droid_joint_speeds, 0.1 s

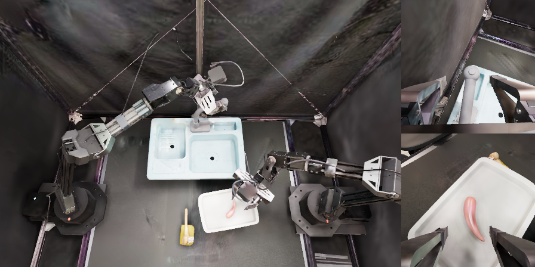R joints -22 -13 41 -135 -58 86, -2 -148 148, -49 41 -77, 65 76 -1, 51. L joints 36 29 -38 -10 55 12, 344 -76 285, 25 -64 -73, -93 -37 1, 68. Camera -174 3 1055, 44 -1 -90, 1 -100 1

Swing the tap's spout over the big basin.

[0.01, 0.02, 0.00, 0.01, 0.01, -0.01, 0.26, -0.01, -0.02, 0.01, 0.00, -0.02, 0.00, 0.01]
